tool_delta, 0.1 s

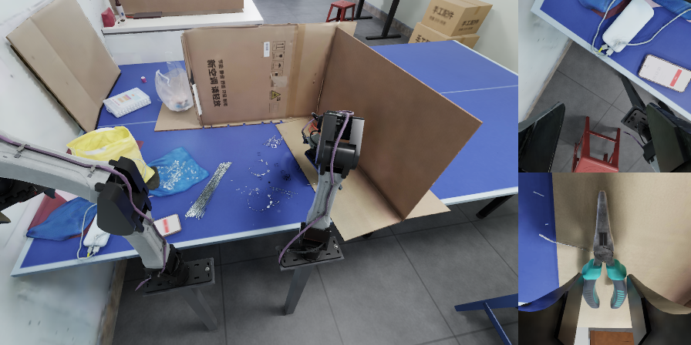R 264 732 655, 3 99 13, 88 -9 47, 46. L -526 463 315, -38 84 39, 71 -1 71, 87. Camera 793, 0 75 67, 100 0 0

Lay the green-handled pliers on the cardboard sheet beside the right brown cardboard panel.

R499498495499501499454 L500500500500500500500
